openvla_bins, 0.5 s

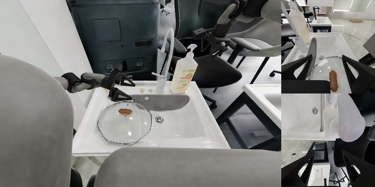R 327 -197 534, -8 63 77, -7 -78 63, 78. L -44 -11 508, 93 33 17, -12 70 -71, 89. Base. Camera 500, 0 -69 -72

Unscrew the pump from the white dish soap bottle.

125 113 138 133 134 117 223 134 119 121 129 142 110 255 128 128 128
